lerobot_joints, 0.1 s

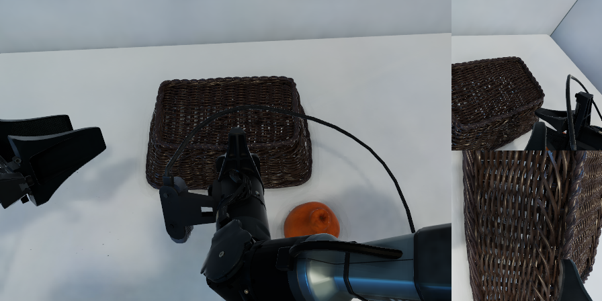R joints 76 107 -56 -77 57 38, 263 4 132, 83 2 -55, 55 2 83, 26. L joints 11 41 -34 -71 64 51, 198 157 318, 60 -74 -31, -55 -66 52, 75. Camera 3 4 611, 51 3 -86, -1 -100 -4
{"right_j1.pos": 75.7, "right_j2.pos": 107.2, "right_j3.pos": -55.9, "right_j4.pos": -76.6, "right_j5.pos": 57.2, "right_j6.pos": 37.7, "right_grip.pos": 26, "left_j1.pos": 11.3, "left_j2.pos": 40.6, "left_j3.pos": -34.2, "left_j4.pos": -70.7, "left_j5.pos": 63.8, "left_j6.pos": 51.4, "left_grip.pos": 75}

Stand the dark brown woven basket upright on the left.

{"right_j1.pos": 75.0, "right_j2.pos": 108.1, "right_j3.pos": -56.7, "right_j4.pos": -77.2, "right_j5.pos": 56.8, "right_j6.pos": 38.2, "right_grip.pos": 26, "left_j1.pos": 11.3, "left_j2.pos": 40.6, "left_j3.pos": -34.2, "left_j4.pos": -70.7, "left_j5.pos": 63.8, "left_j6.pos": 51.4, "left_grip.pos": 76}
